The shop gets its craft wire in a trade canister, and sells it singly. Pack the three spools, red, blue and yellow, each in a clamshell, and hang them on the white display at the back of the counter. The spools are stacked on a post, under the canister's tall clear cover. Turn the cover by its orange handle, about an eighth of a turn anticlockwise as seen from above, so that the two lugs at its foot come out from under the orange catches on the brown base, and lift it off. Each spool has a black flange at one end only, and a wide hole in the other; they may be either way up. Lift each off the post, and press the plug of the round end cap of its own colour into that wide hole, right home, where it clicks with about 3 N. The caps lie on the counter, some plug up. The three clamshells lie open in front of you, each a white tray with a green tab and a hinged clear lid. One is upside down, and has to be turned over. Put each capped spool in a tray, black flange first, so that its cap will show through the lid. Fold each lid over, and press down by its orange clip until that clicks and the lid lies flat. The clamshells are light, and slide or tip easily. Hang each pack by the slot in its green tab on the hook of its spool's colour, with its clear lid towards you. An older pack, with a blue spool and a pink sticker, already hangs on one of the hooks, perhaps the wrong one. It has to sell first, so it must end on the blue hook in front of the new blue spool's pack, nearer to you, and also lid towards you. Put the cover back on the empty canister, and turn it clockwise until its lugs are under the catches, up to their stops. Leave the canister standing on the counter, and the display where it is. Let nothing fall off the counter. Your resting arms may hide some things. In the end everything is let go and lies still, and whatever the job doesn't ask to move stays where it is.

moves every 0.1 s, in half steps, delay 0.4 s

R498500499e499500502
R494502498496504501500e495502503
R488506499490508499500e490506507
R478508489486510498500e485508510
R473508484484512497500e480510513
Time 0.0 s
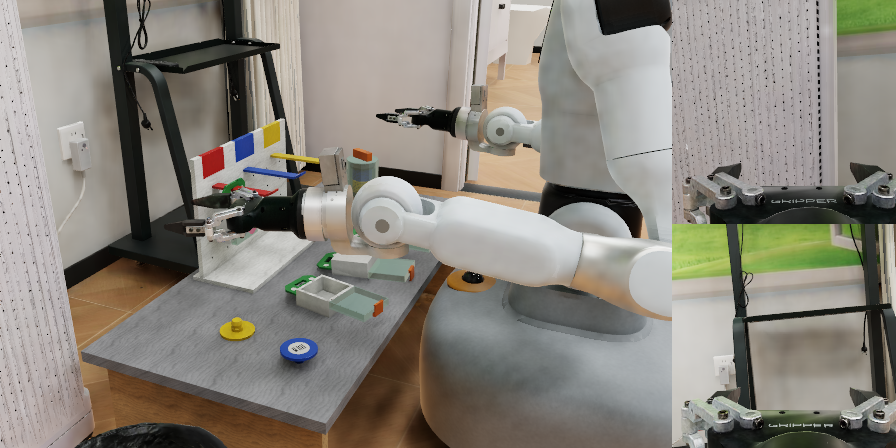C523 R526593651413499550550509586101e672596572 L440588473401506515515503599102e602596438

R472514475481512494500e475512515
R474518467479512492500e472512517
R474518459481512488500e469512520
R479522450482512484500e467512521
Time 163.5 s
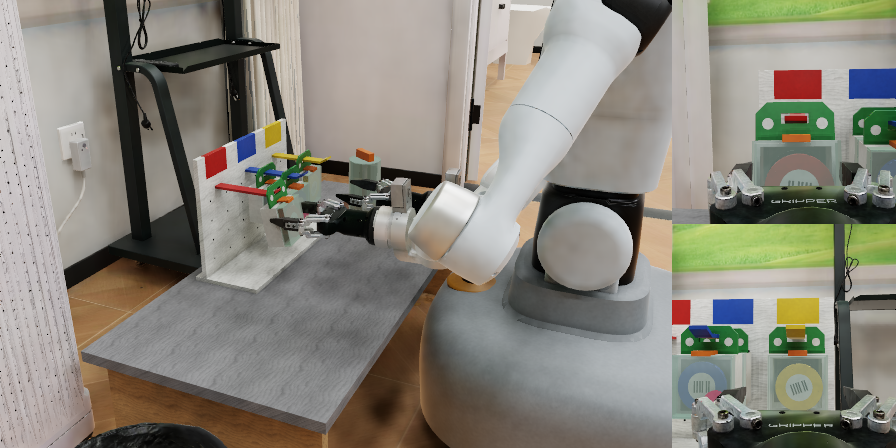C523 R501620592407489534534501594091e632590622 L471615544406500534534500594076e540579434

R517506499
R511502499 Le520512497
R505502504 Le520512497
hold
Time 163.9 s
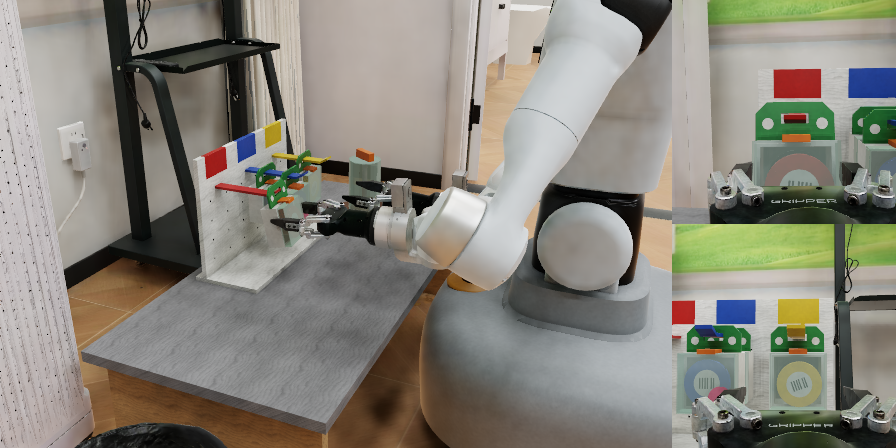C523 R505620590406489534534501594091e634590622 L472616544406500534534500594076e542581433

hold
hold
hold
hold
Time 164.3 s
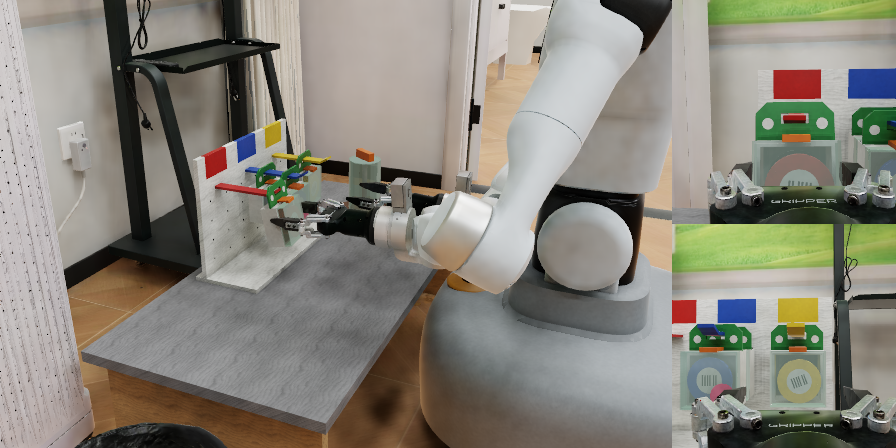C523 R506621590406489534534501594091e636590621 L471615544406500534534500594076e544582433

hold
hold
hold
L495502503
L490506505
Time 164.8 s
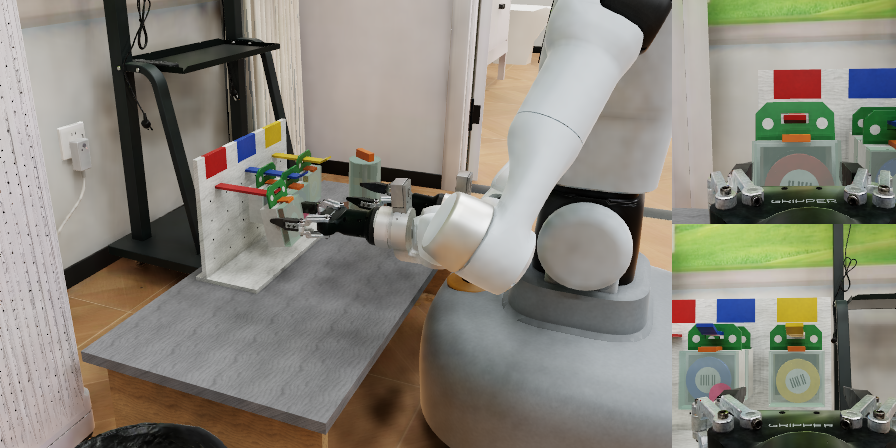C523 R506621590407489534534501594091e636590621 L471615544406500534534500594076e544582433

L484510504
L482508505
L477504508501498502490e507512510
L474502511e507512512
L468502509502500507490
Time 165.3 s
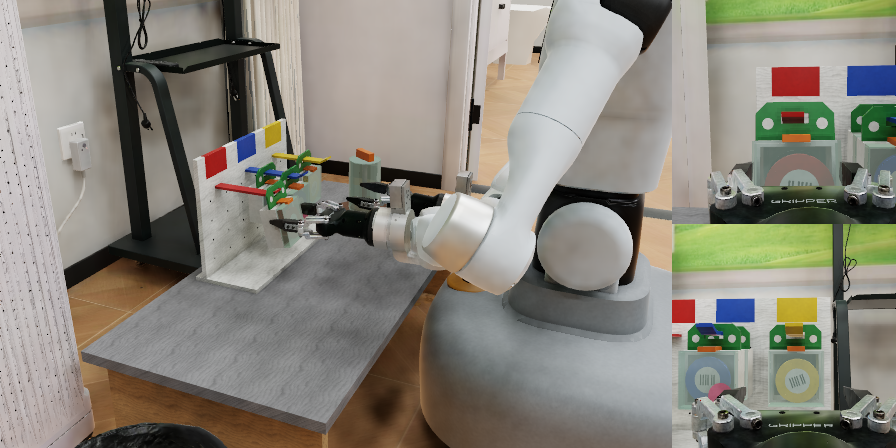C523 R506621590407489534534501594091e636590621 L471617545406500534534500594076e544583434

L468502509503504511490
L469498507503504511490
L478500504502500507490
L484498506503500505490
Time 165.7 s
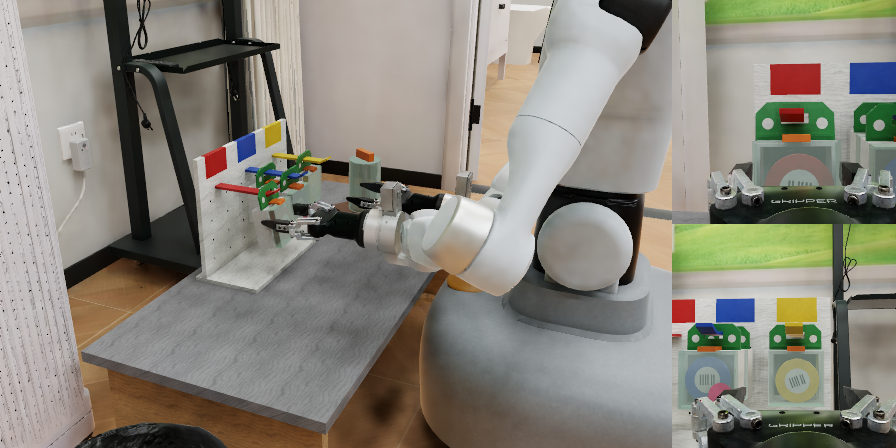C523 R506621590407489534534501594091e636590621 L466617547406498534534500594076e545584436

L485498508503502505490
L482498505502502507490
L482498505502500507490e509510511
L484498506500500506490e511512512
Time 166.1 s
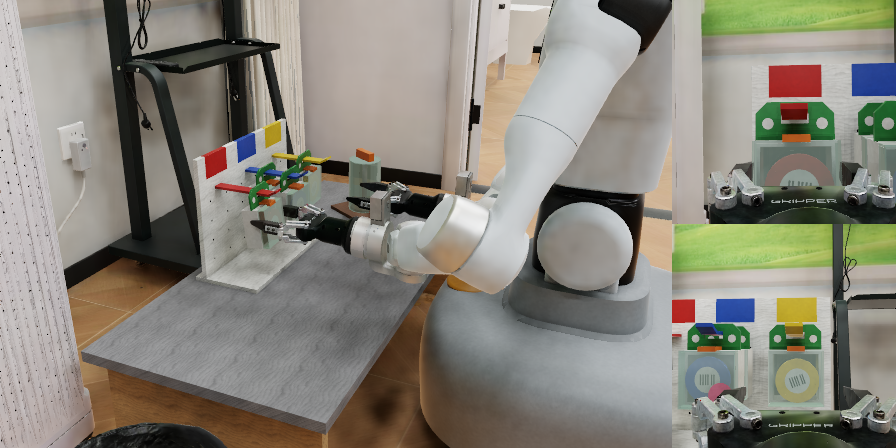C523 R506621590407489534534501594091e636590621 L462618548407492536536500593076e544585439

L487500500501500504490
L494502498
hold
hold
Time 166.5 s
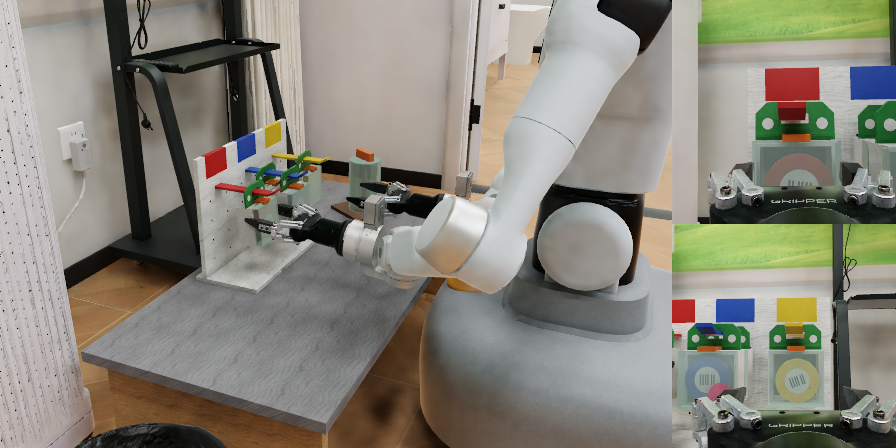C523 R506621590407489534534501594091e636590621 L459617550408488537537501593076e544586441

hold
L498500499502500501517
L498500499502500501517
L498502499500500500514
